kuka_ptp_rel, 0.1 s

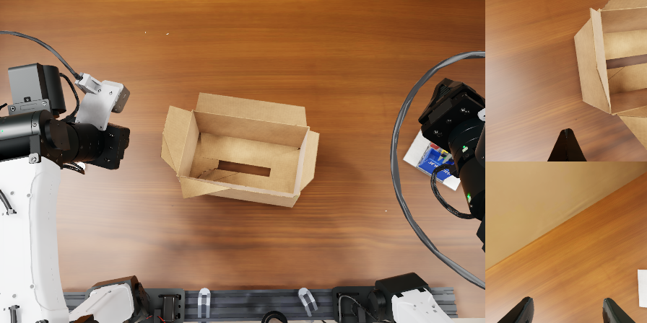R joints 12 59 88 -61 20 36, 271 -251 409, 85 -17 -50, -38 -85 -36, 47. L joints 11 76 77 -73 22 24, 276 239 230, 33 -32 -89, -33 -92 21, 0. Camera 29 37 896, 30 -1 -95, -1 -100 0

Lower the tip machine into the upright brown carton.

R: PTP_REL {A1 -5.80, A2 -0.07, A3 -3.33, A4 2.39, A5 -2.10, A6 -3.40}
R: GRIP(48.6)
L: PTP_REL {A1 -0.23, A2 0.36, A3 -1.32, A4 1.24, A5 -0.44, A6 -1.06}
